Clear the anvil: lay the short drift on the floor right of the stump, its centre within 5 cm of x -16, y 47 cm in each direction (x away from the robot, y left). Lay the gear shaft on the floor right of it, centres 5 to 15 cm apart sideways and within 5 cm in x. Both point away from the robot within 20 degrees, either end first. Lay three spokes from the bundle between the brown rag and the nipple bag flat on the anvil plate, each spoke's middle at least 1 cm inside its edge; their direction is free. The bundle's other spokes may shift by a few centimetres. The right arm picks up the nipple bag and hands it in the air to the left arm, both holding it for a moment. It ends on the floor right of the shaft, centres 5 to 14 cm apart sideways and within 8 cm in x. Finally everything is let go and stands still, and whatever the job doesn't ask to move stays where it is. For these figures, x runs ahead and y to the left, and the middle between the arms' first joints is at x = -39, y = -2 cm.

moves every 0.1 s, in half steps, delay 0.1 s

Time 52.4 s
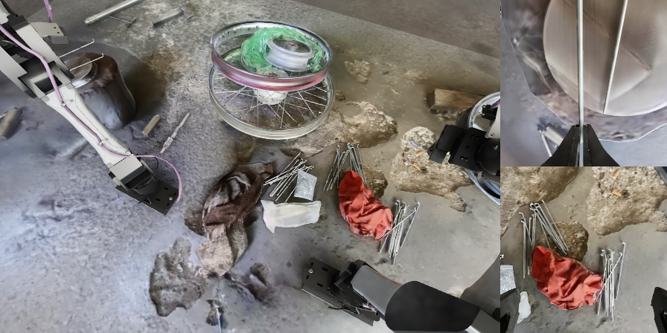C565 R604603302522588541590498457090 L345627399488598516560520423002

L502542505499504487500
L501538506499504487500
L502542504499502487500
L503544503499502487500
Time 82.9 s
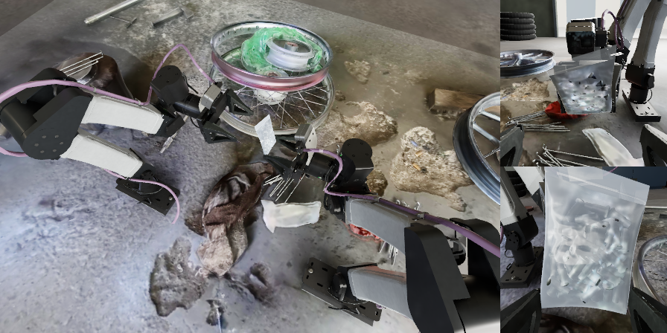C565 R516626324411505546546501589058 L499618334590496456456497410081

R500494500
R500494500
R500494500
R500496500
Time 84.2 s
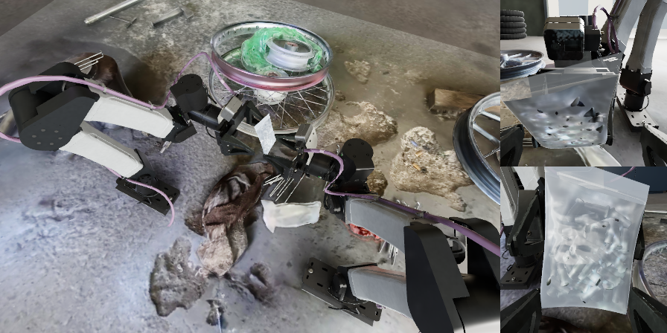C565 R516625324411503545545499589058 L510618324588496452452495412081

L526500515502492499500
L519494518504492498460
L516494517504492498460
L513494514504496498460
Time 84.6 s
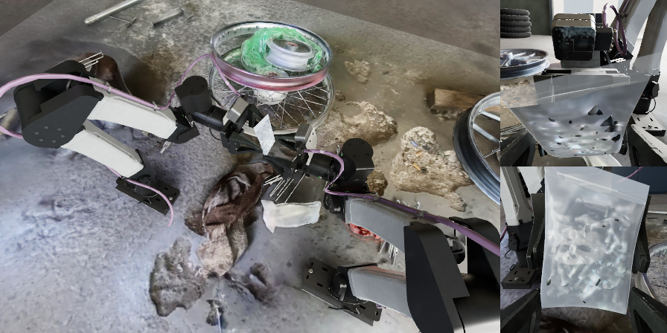C565 R515625323410503543543498590058 L513619325589496455455494411060

R502502505 L510496509504498498460
R502502505 L510496509505498498460
R502502505 L510496509505498498460
R503502507 L510496509
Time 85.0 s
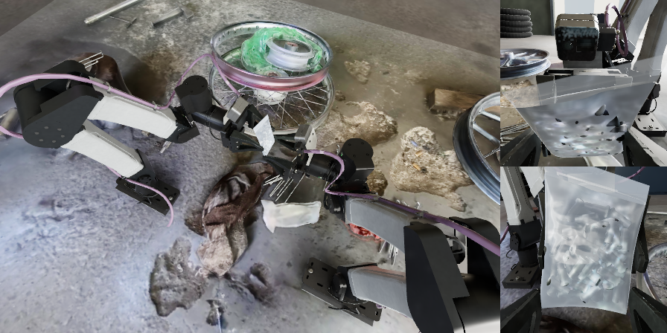C565 R515625323410503542542498591058 L513619325589496455455494411056

R505502507497506499490 L511496510
R505502507 L511496510
R503502507 L511496510
R502502505 L511496510
R503500507 L510496509
R505500507 L510496509
R502502505 L508496508
R502502505 L507496506
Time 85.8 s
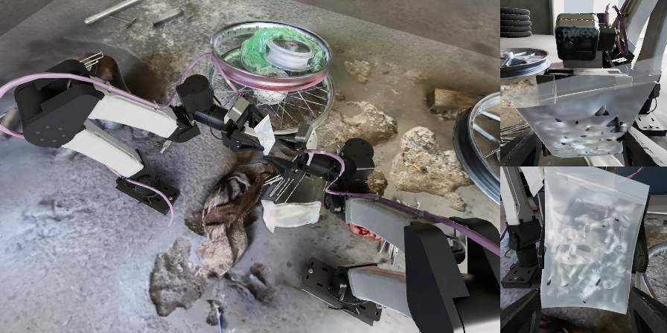C565 R516625323410503543543498590058 L513619325589497455455494411056

R502500505 L507496506
R502502505496504500522 L507496506
R502502505496504500522 L507496506
R502500504496504500520 L507496506
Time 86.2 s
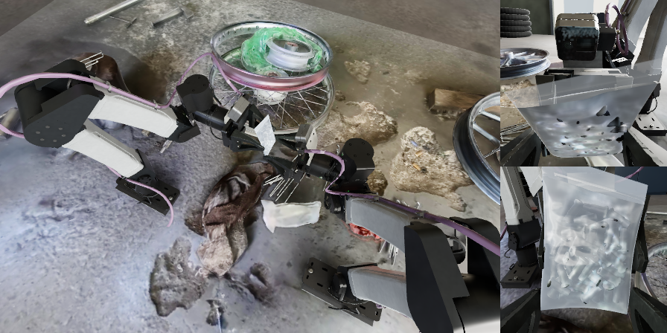C565 R516625324410503544544498590069 L514619325589497455455495411054

R499504498 L504494505501498497460
R498506495 L502494504499498498460
R498506495 L501496502497498499460
R508506488 L483496510
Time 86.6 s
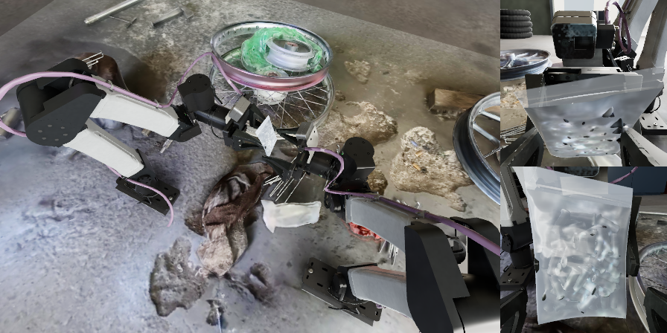C565 R516625325411503546546498589079 L514619326589497455455497411052

R518508481494498496500 L464496518
R541510469492496492500 L435506531494492511490
R557512455491496489500 L407514537491486524490
R561520445490492487500 L399530529483480545490
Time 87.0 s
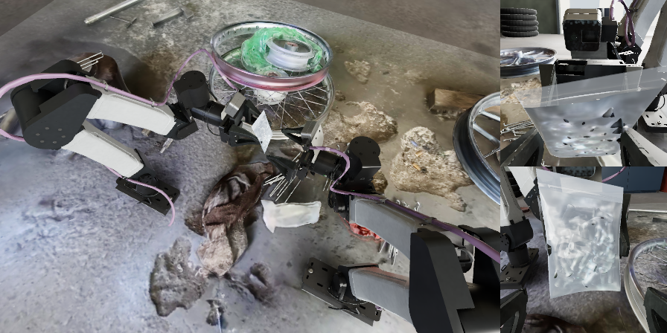C565 R521623325413505548548498587079 L510618331591498460460496409052

R553530437487488486500 L405552522474476564490
R534538443484486489500 L415580516461470581490
R519534450483484492500 L419590519455464590490
R503522462489484496500 L410594520454458595490
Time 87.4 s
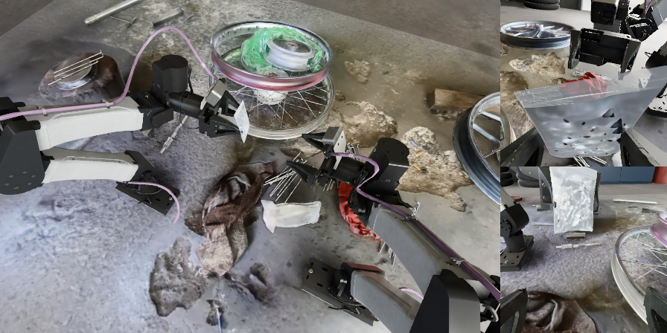C565 R532624321415511551551497586079 L498619337595516473475485404052

R494512468493486499500 L403592517454454595490
R490508472496488502500 L399590514456454594490
R491502475498490501500 L399586510459456590490
R492500477499490503500 L402580511460456588490
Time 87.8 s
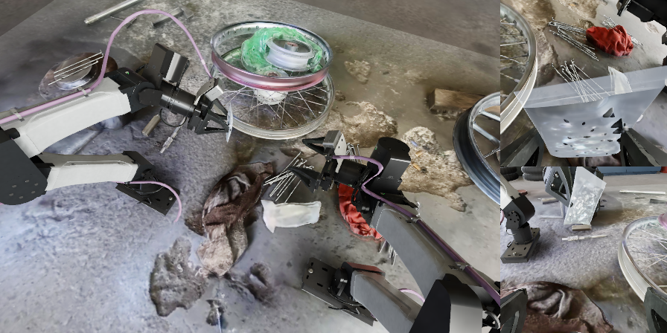C565 R532626319413515548548499588079 L486629343585551488508465407052

R492500477499490503500 L403574513462454587490
R493498479501490502500 L401568513463452584490
R494500481501492502500 L400562516465450583490
R494498481501492502500 L400558516465448583490
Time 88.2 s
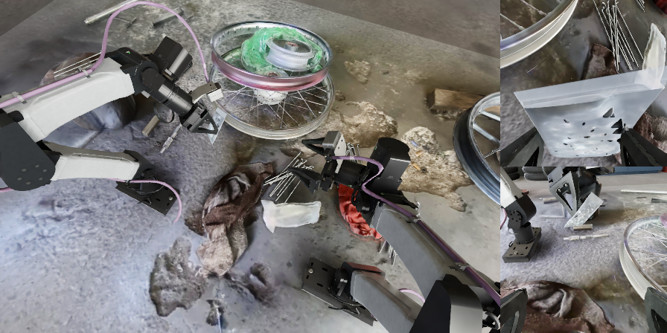C565 R532627318413515547548499588079 L474638347559580493541463417052

R494498481501492502500 L400554516465446583490
R494498481501492502500 L399554514467446583490
R494498481501492502500 L396554513469446584490
R494498481501492502500 L403558508473450578490
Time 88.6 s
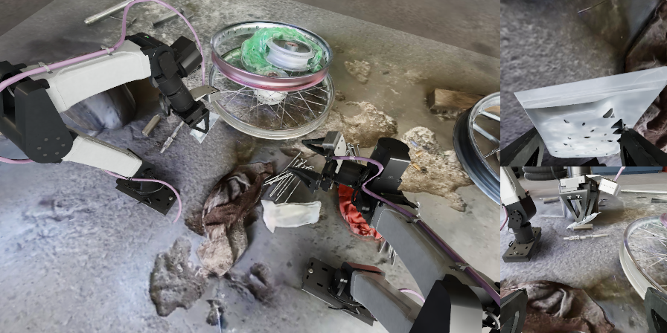C565 R532627318413515547548499588079 L463647352526596491570475433052

R494498481501492502500 L410558505474454570490
R493500484499492503500 L425574498481460556490
R494502487 L437590497485466546490
R497506493 L454596490490476531490
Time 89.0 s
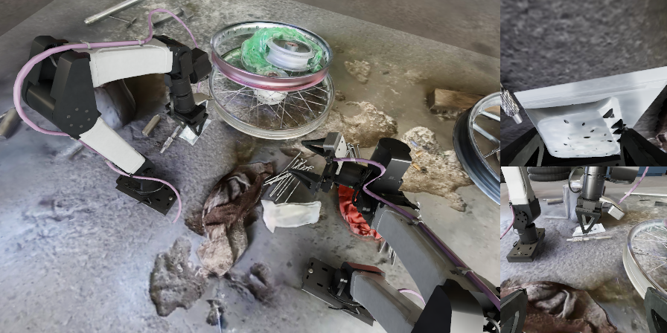C565 R531626317412514545545498589079 L453657355498599483585493448052

R498506495 L465596485491482519490
R498506496 L475574487496486511490
R498506496 L482556488497488508490
R498506496 L482546488496490506490
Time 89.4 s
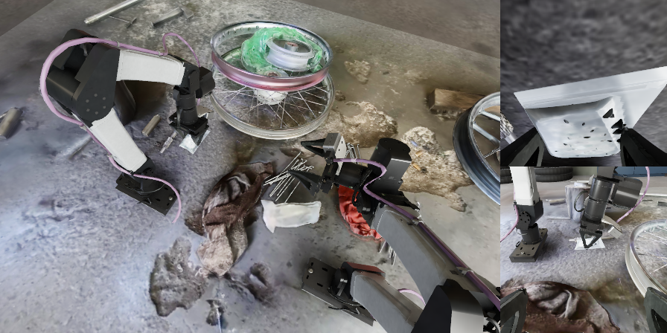C565 R531626317411514544544499590079 L450671355491598481588498452052

R498506496 L479546483494490507490
R498506496 L477542477492490508490
R498506496 L476540476491490509490
R499506498 L476526476491490509490
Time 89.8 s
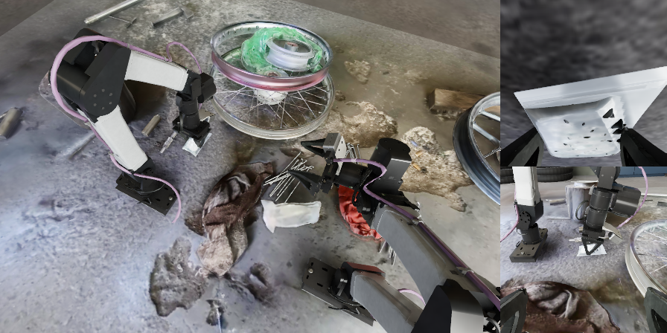C565 R531626317411514544544499590079 L451677356492598483588498452052

R499506498 L476516476491490509490
R499506498 L475510474491490510490
R499506498 L475508474491490509490
R499506498 L475508474491490509490
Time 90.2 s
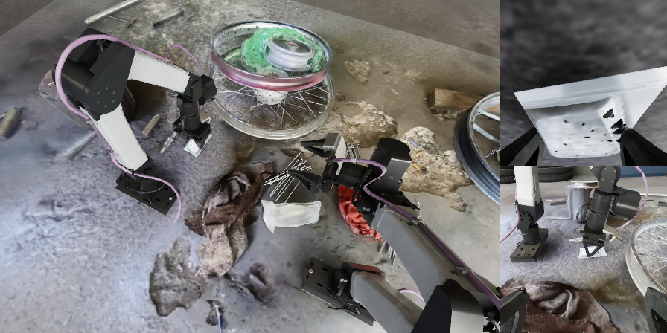C565 R531626316411514544544499590079 L451678357492598483588498453052

R499506498 L475508474491490509490
R499506498 L475508474491490509490
R499506498 L475508474491490509490
R501506497 L475506474491492510490
R499504498 L477506473491494510490
L477506473491496510490
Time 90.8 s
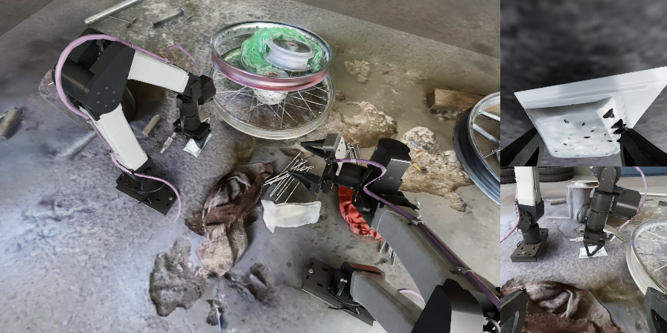C565 R531626316411514544544499590079 L451679357493598482589498455052

L477506473491496510490
L478506475491498510490
L478506475491498509526
L478506475491498509526
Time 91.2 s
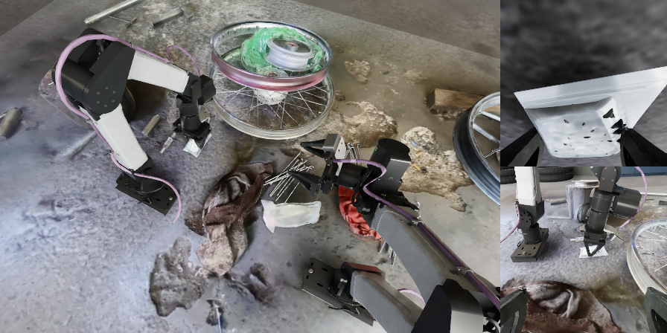C565 R531626316411514544544499590079 L451679356493598483590498455053

L478506475491498509524
L500500500500500500500
hold
hold
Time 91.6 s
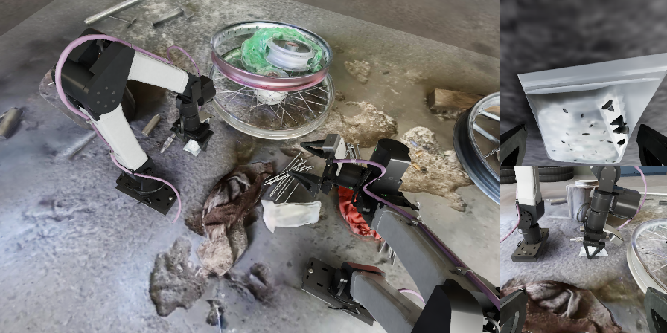C565 R531626316411514544544500590079 L451679356493598482590498456077

hold
L496484495
L491468491
L486436484
L479406477
L477378473
L475362469
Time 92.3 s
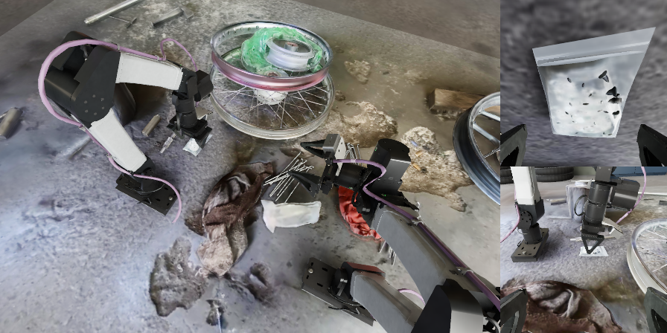C565 R531626316411514544544500590079 L450671356495599485590498456077

L475364463492500506500
L472372458488500508500
L472404456486500508500
L472428458486500508500
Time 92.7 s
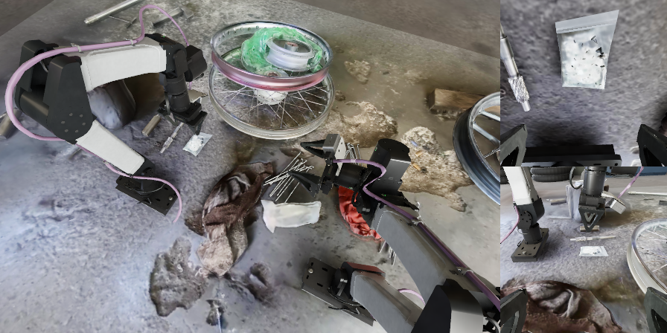C565 R531626316411514544544500590079 L450652355496599487590498456077

L477456464488500508500
L483470472492500506500
L487478482
L492482486
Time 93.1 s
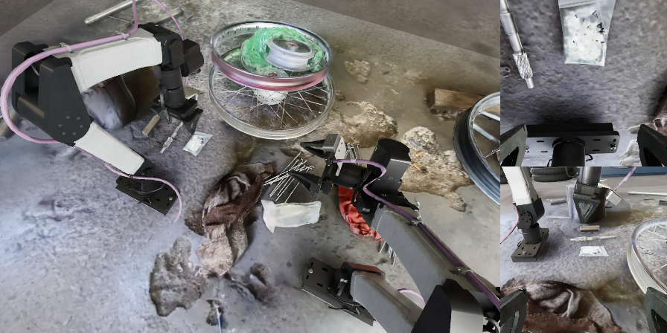C565 R531626316411514544544500590079 L448647352493598483590498456077

L492482488
L493482490
L493482490
L493482490
L494482492
L494482492
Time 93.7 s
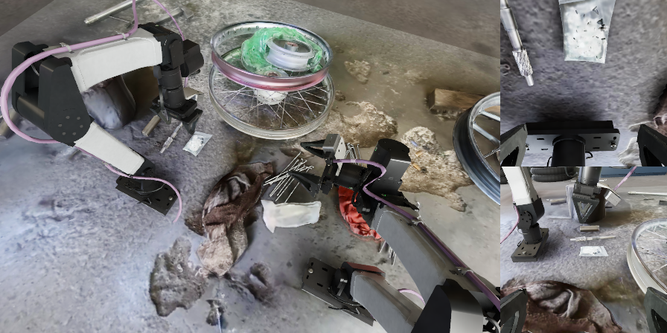C565 R531626316411514544544500590079 L447647352493598482590498456077

L494484492
L495488493
L495488493
L498490495
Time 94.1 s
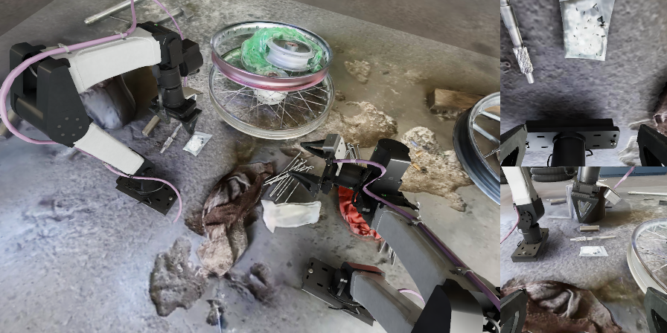C565 R531626316411514544544500590079 L447646351493598482590498456077

L498490495
L498490495
L496490495
L498490495
L498490495
L498490496
L498492496
L499492498
L498492496
L498492496
L498492496
L498492496
L497492499
L497494499
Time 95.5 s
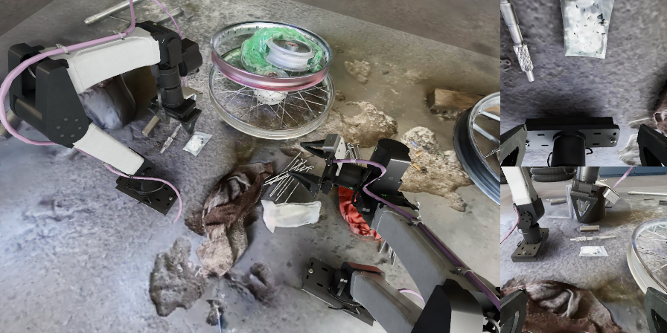C565 R531626316411514544544500590079 L447645351493598482590498456077

L499496498
hold
hold
hold
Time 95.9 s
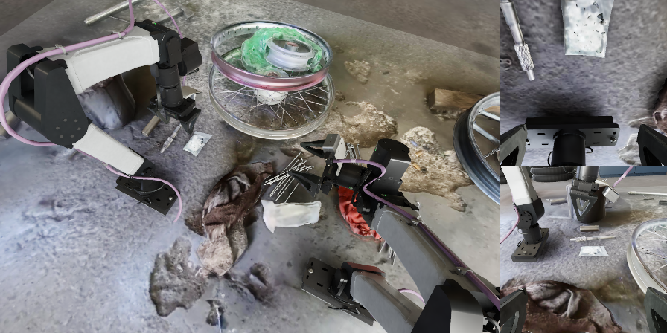C565 R531626316411514544544500590079 L447645351493598482590498456077

hold
hold
hold
